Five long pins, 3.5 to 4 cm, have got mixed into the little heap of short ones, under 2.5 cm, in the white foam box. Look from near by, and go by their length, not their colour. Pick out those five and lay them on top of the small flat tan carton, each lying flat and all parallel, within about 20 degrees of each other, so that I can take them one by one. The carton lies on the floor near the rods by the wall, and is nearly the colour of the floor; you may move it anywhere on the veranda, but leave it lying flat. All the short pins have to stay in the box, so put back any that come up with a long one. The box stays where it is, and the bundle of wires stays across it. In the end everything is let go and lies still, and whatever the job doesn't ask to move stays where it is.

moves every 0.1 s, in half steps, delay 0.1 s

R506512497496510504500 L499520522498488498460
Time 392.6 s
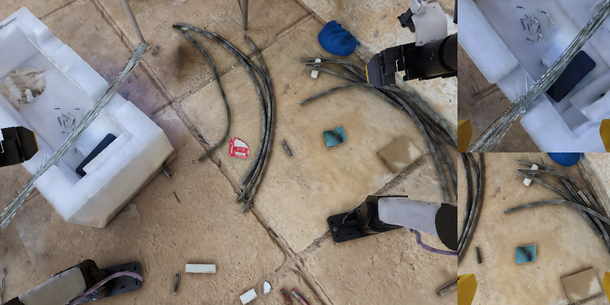C569 R581626340491588546598500521094 L387626300491589545598501518094

R513522491491518507500 L499538544496478498460
R521534488487526509500 L497556560494468497460
R526534485487532511500 L493562562494462497461
R526536485487534511500 L491562559494458497473
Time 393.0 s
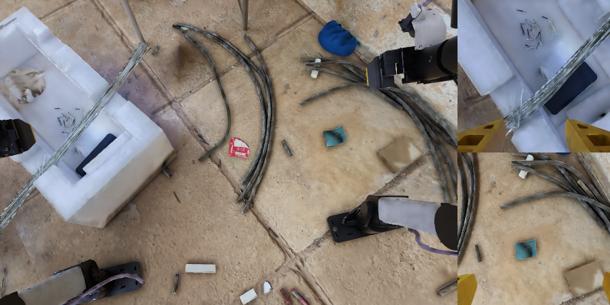C569 R584631339492591540599503511094 L388633309488590543596500528024

R526536483489534511500 L491558559496458498492
R528538481491534509500 L491560559496458500500
R528538481493534509500 L491560561496458500500
R522524486497526506500 L491544543498466502500
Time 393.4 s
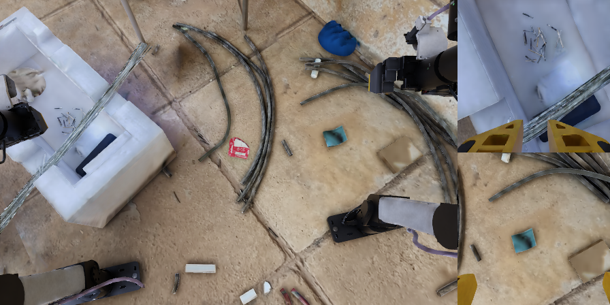C569 R588639336494594533600508494094 L388643320482591538589499545017

R524528485495526506500 L489544545500466502500
R530536483495530506500 L490544551502464502500
R537546480493534505500 L491556561500462502500
R539554476491536505500 L493552560500462502500
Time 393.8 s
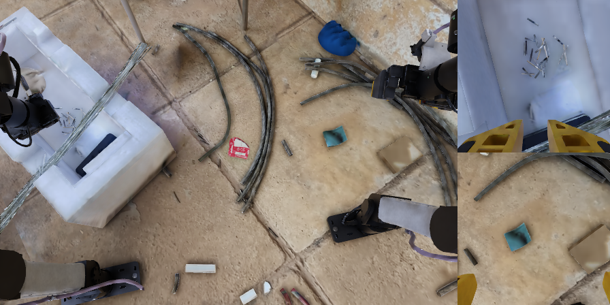C569 R593646333496596529597510480094 L387653328476592532581500559017

R541558475491538505500 L491536559506462505500
R537552476491534505500 L490516553509468505500
R539554478491536505500 L490498537509478505500
R543556477492536503500 L491490523509486505500
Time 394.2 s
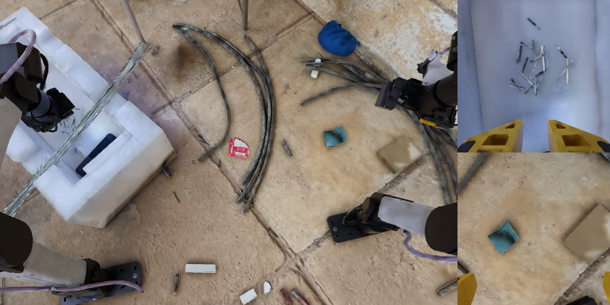C569 R599657329497597523592511462094 L387661334472592526571502571017

R539552476492534503500 L494482519509492505500
R539554476490536503500 L496482518507496505500
R543560477488538503500 L496484516506498505500
R539556478488534501500 L496484516506498505500
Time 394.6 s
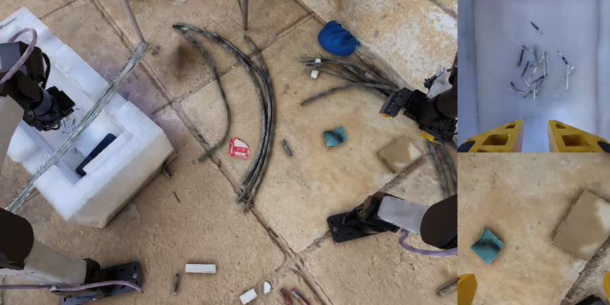C569 R605666326498598518583512445094 L386660335470591527569501573017

R539558476484536500500 L497490510
R539554478486536500500 L499496506
R537550480486534500500
R532542482486532500500
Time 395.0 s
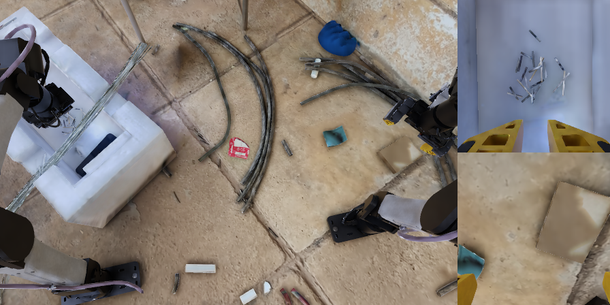C569 R610676322498599511572509431094 L386659336469591528568501573017

R528536485488530499500
R526532485488528499500
R522526484490526499500
R519520488492520497500
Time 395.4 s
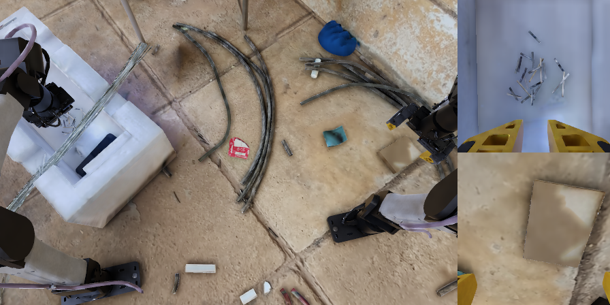C569 R613681320498600505562506422094 L386659336468591528568501573017

R517518492492518497500
R517518492492518497500
R517518490492518497500
R517518490492520497500
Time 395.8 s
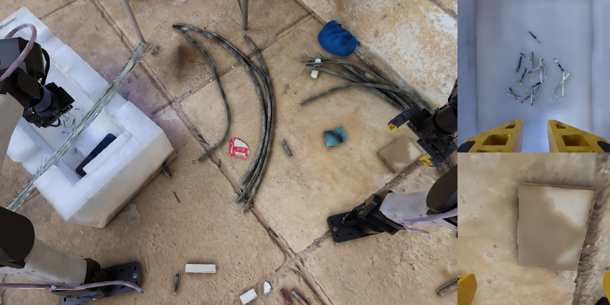C569 R615683320498600503557504418094 L386659336468591528568501573017

R515516490492518497500
R513512491494512497500
R511508493494508495500
R509504495496506496500
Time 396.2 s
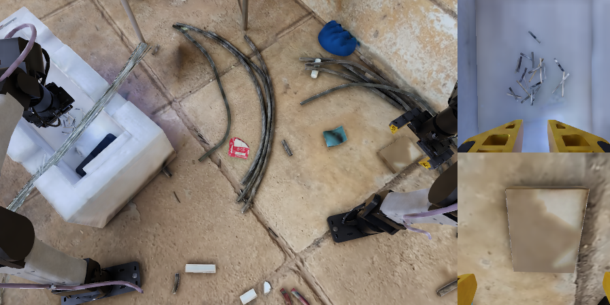C569 R616685319497600501552502415094 L386659336468591528568501573017

R508504497496504496500
R508504497496504496500
R508504497
R506504497
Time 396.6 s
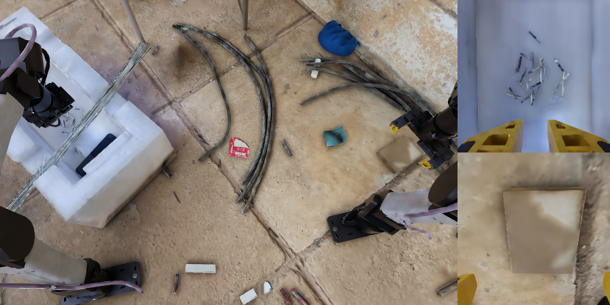C569 R616685319499600500551501414094 L386659336468591528568501573017

R504502498
hold
hold
hold
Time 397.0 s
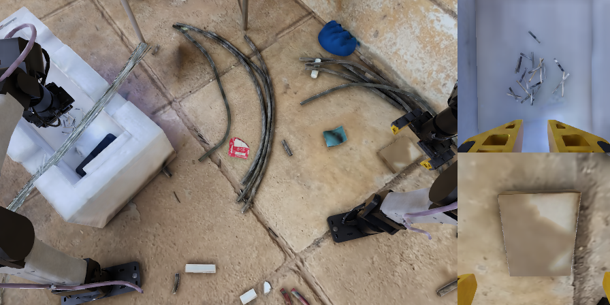C569 R617685318500600499550499413094 L386659336468591528568501573017

hold
R500516500 L502508504497508494495
R502532500 L503516508491516487495
R500542496500502502500 L506530515486528478500
R501544494 L509540513481536472500
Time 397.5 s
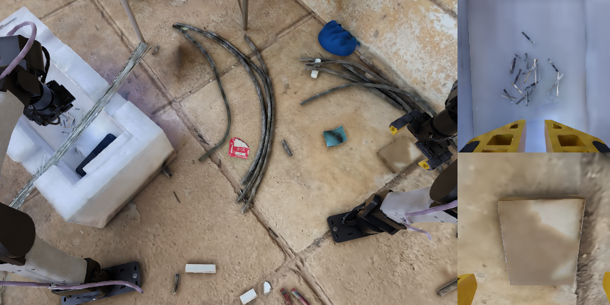C569 R617690319500600500550500413094 L387660339474592528572499569012

R501546494 L506548515482540468500
R498550496 L510548517484544464500
R497544494 L514548518486548462500
R497536494 L516546516488548460500
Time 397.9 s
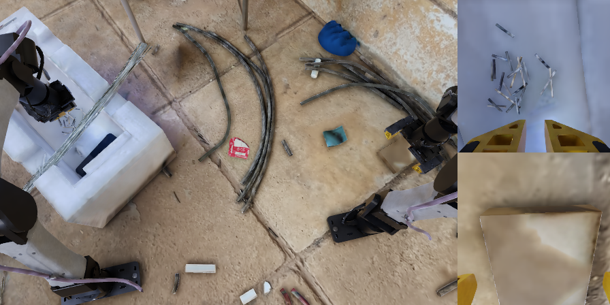C569 R618698319500600500549500413094 L387668342492597521583494556012

R498522496 L517542514494544465500
R498514498 L517536512498540468500
R500506500 L513520506499528476500
L510508501500518484500
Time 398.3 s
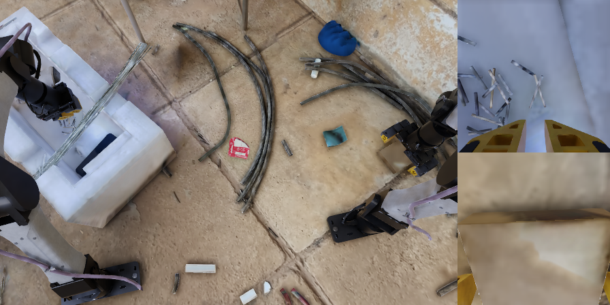C569 R618701318500600499549500413094 L388674345510598517590484541012

R500500500500500502495 L506500497501510488500
R500500500500500502495 L505498494501506492500
R500500500500500502492 L501500494499504492500
R500500500500500500492 L501500492499502494500
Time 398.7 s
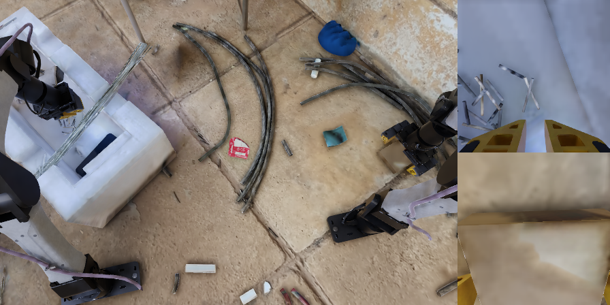C569 R617701318499600499549500413088 L389674345513598517591481538012

R500500500500500500492 L498502496
R500500500500500500492 L500502496
R500500500500500500492 L500504496
R500500500500500500492 L500504496
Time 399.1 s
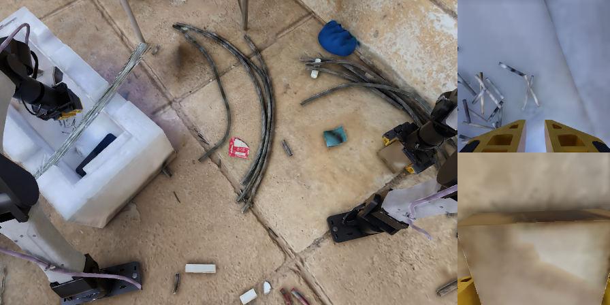C569 R617701318499600500549500413076 L389674345515597517591479537012

R500500500500500500492 L500504496
R500500500500500500492 L500504496
R500500500500500500495 L500504496
R500500500500500500495 L500504496
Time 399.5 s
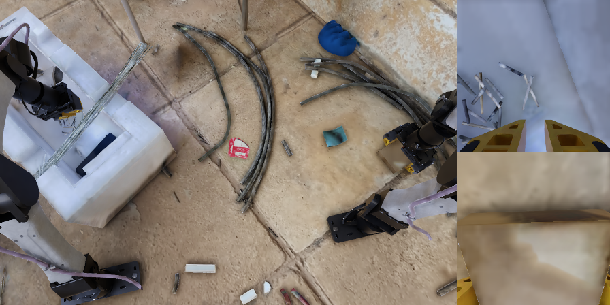C569 R617701318499600500549500413074 L389674345515597517591479537012

R500500500500500500506 L500504498
L500504496
R500488500 L500504498
R500476500
R502462502
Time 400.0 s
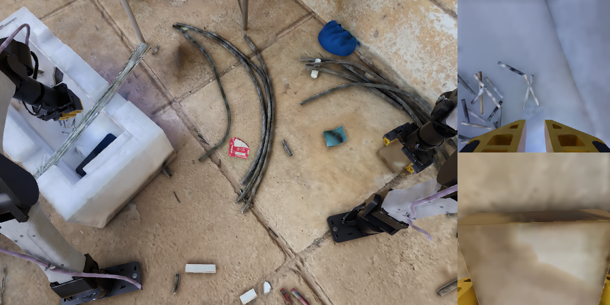C569 R617701318499600498549499413074 L389674344515597517591479537012

R505454507
R514448520509500495500
R517450524511500493500
R516454522511500493500
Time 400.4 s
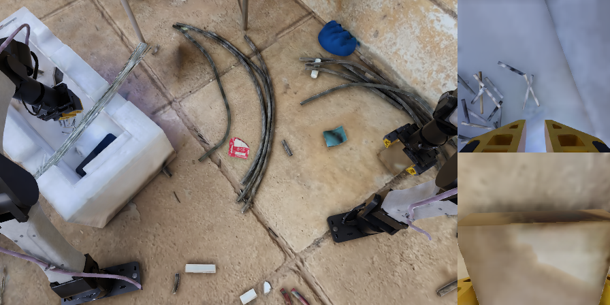C569 R616697316497600495549498413074 L389674344515597517591479537012

R514458520511498493500
R514458520511500493500
R512458519511500493500
R512460519511498493500
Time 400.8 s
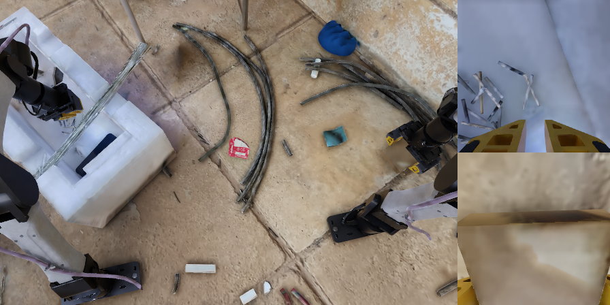C569 R616694316497600496549498413074 L389674344515597517591479537012

R512466519511498493500
R512470519509500493500
R510474517509498495500
R512474519509498495500
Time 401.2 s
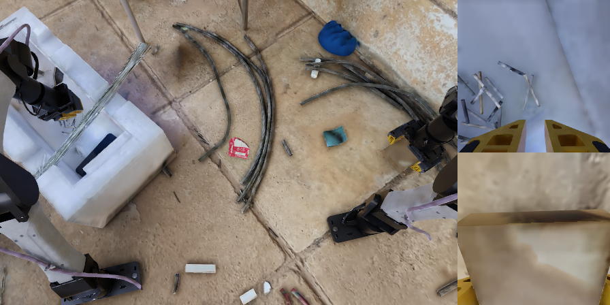C569 R616693316497600496549498413074 L389674344515597517591479537012

R510476517509498495500
R510476517509498495500
R509480513509500495500
R505488509
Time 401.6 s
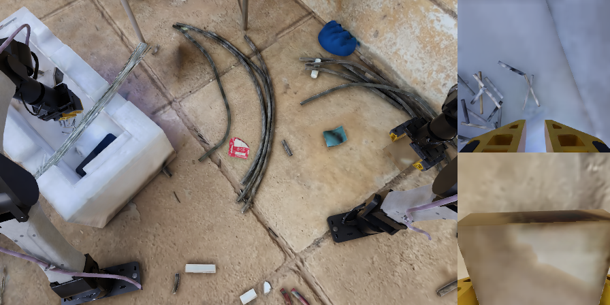C569 R618691318499600499549499413074 L389674344515597517590479537012

R502494504
hold
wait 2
R488484499500490500500
R476468495500480500500
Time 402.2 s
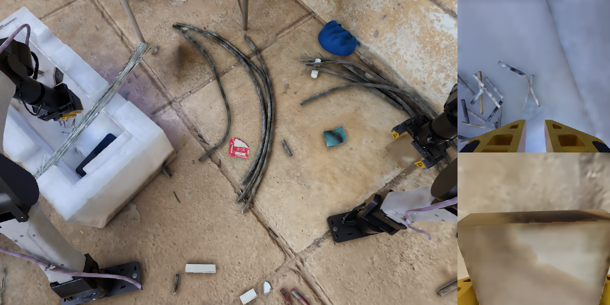C569 R617690318499600499549500413074 L389674344515597517590479537012

R460454493502466500500
R448450496502456498500
R436456493502452498500
R431462490502452500500
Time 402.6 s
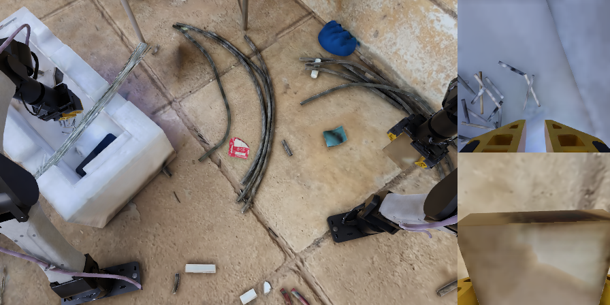C569 R609681316499600499565500424074 L389674344515597517590480537012

R445474490502464500500
R441480489502466500500
R431482484500466500500
R428484482498466502500
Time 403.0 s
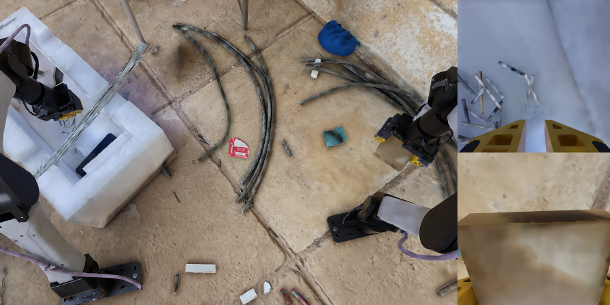C569 R599675314500600501580500440074 L389674344515597517590480537012

R426488479498470502500
R422492477496472502500
R418492474498474502500
R446498482498488502500
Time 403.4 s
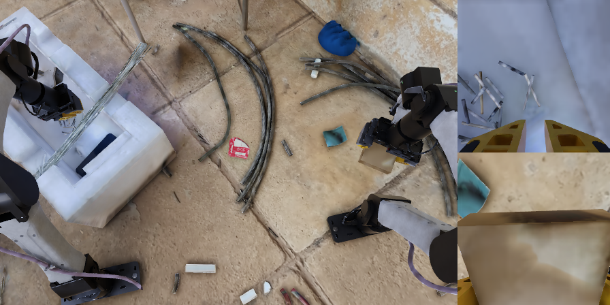C569 R586672310500600501592501460074 L389674344515597517590480537012

R446500482496490500500
R434500476494486499500
R421496473496480500500
R442496483498490500500
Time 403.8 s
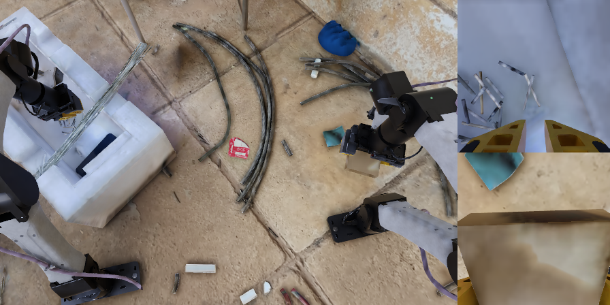C569 R575671307500600500597500474074 L389674344515597517590480537012

R442496483500490500500
R432496480498486500500
R420496477498482500500
R442500483496490498500
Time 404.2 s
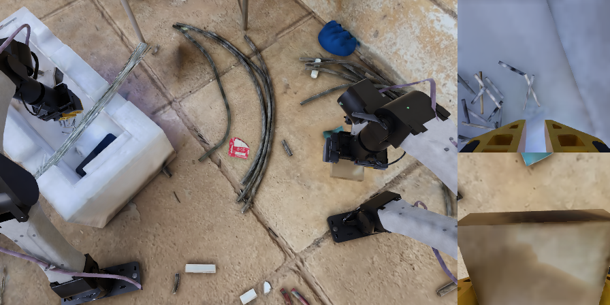C569 R563669304499600502599501488074 L389674344515597517590480537012

R442504481496490498500
R432504478496486498500
R418504474496480498500
R435506484498488498500
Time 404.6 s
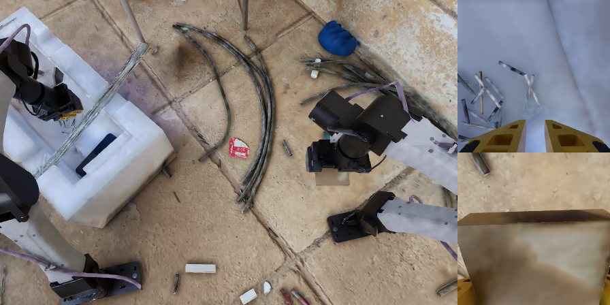C569 R553669299500600500600500502074 L389674344515597517590480537012

R436508483498488498500
R428508480498484498500
R414510478500478500500
R436512483498486500500
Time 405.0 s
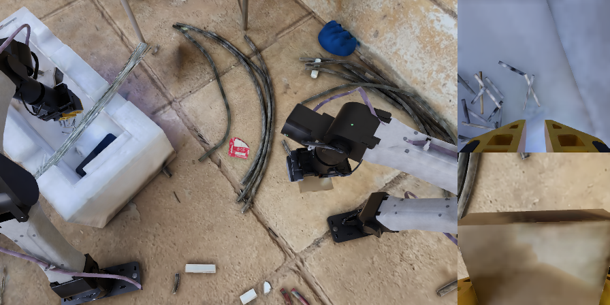C569 R541669296500600500599500515074 L389674344515597517590480537012

R436514481498484498500
R428514478498480498500
R414518474498476498500
R436518479498482498500
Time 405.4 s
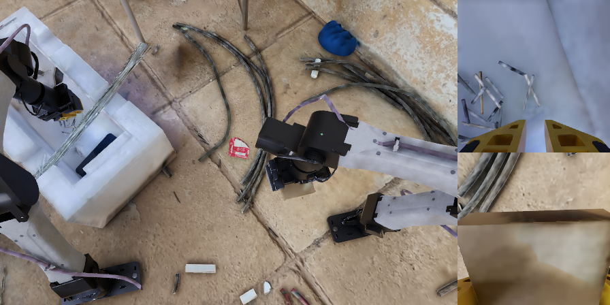C569 R530670293500600500596500527074 L389674344515597517590480537012

R436520479498480498500
R429522474498476498500
R415526470500472498500
R438524477498478496500
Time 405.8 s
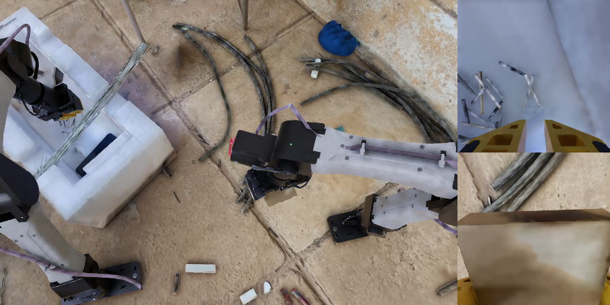C569 R518671290500600500592500539074 L389674344515597517590480537012

R440528477498476496500
R432530476500472498500
R419538469500466498500
R446532476500474496500
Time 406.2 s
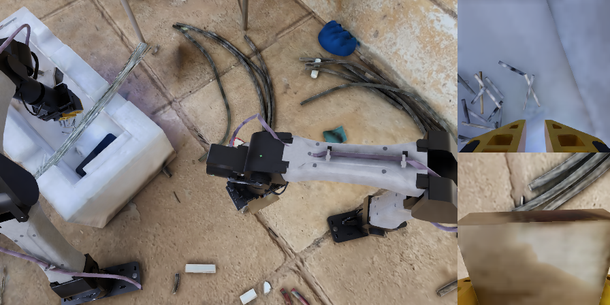C569 R507674286500600500586500551074 L389674344515597517590480537012

R446536478500472496500
R438540477500468498500
R429548474500466496500
R433558470501460494500
